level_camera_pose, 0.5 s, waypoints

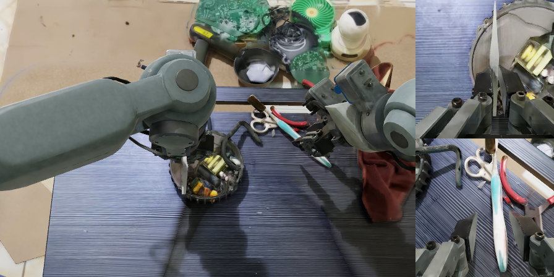R 161 886 471, -35 86 36, 72 1 69, 36. L -37 889 426, 0 98 18, 100 0 -3, 8. Camera 929, 0 88 47, 100 0 0
R540722368465586536572501569036 L491722357500598518600500497008

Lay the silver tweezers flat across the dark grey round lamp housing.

R541723369465587535572500570035 L491723356500598518600500497000
